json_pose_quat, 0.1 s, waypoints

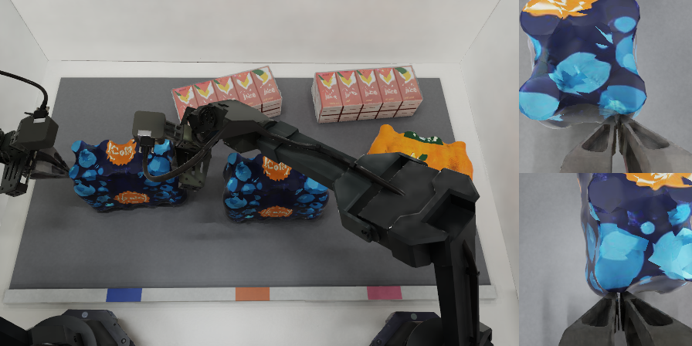R 340 148 157, 0 50 -87, 100 1 1, 0. L 323 365 152, -2 -51 -86, -100 -1 2, 0. Camera 5 -2 852, 42 -1 -91, 0 -100 1
{"right": {"position": [0.340, 0.148, 0.157], "rotation": [0.180, -0.681, -0.686, -0.183], "gripper": 0.000}, "left": {"position": [0.323, 0.365, 0.152], "rotation": [0.194, 0.687, -0.677, 0.179], "gripper": 0.000}}

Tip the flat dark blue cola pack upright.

{"right": {"position": [0.352, 0.148, 0.151], "rotation": [0.183, -0.684, -0.683, -0.181]}, "left": {"position": [0.340, 0.371, 0.152], "rotation": [0.181, 0.690, -0.677, 0.182]}}
